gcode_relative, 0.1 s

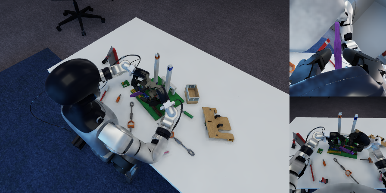R 228 -38 168, -69 73 -2, 54 53 66, 21, tips -12 69 128, -13 98 126, -49 43 59. L 273 8 103, -69 -54 -48, 52 -83 18, 15, tips 6 71 125, 7 93 131, 46 40 57. Camera -106 -358 794, 43 39 -81, 67 -74 0

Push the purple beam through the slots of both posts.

T1 G91 G1 X-0.3 Y0.2 Z0.1 A0.0 B0.0 C0.0 S27.4
T2 G91 G1 X0.0 Y0.0 Z0.0 A0.0 B0.0 C0.0 S0.0
